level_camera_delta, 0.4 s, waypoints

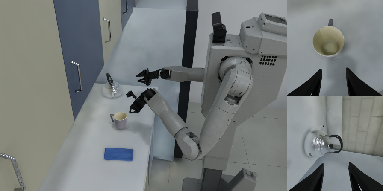R -43 1114 1856, -94 31 16, -31 -95 5, 41. L -76 1158 1523, -56 78 27, 43 -1 90, 41. Base. Camera 1325, 0 56 83, 100 0 0

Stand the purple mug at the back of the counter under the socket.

L500500500500500500501 B519507500
